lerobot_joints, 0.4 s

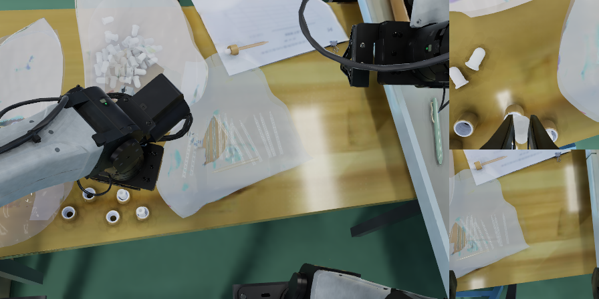R joints -13 78 98 -84 -5 -12, 278 -299 314, 46 -1 -89, 1 -100 2, 98. L joints -49 94 62 -49 -4 -34, 218 21 74, 16 -7 -99, -25 -97 3, 13. Camera -1 -6 719, 36 -18 -91, -7 -98 17
{"right_j1.pos": -12.8, "right_j2.pos": 78.0, "right_j3.pos": 98.4, "right_j4.pos": -83.7, "right_j5.pos": -4.9, "right_j6.pos": -12.1, "right_grip.pos": 100, "left_j1.pos": -48.6, "left_j2.pos": 94.3, "left_j3.pos": 62.1, "left_j4.pos": -48.9, "left_j5.pos": -3.9, "left_j6.pos": -33.9, "left_grip.pos": 13}

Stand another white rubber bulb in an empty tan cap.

{"right_j1.pos": -12.8, "right_j2.pos": 78.0, "right_j3.pos": 98.4, "right_j4.pos": -83.7, "right_j5.pos": -4.9, "right_j6.pos": -12.1, "right_grip.pos": 100, "left_j1.pos": -63.6, "left_j2.pos": 69.3, "left_j3.pos": 40.6, "left_j4.pos": -36.8, "left_j5.pos": -21.0, "left_j6.pos": -47.6, "left_grip.pos": 8}
